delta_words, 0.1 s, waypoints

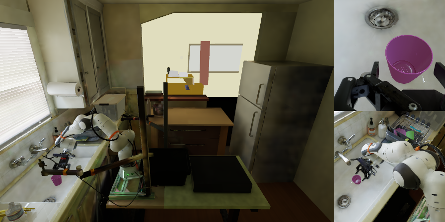R -982 1101 1201, -7 61 -79, -100 1 9, 84. Camera 1177, 0 37 93, 100 0 0

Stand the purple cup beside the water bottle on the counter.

R left 9 down 21 near 18 cw 1 close 1
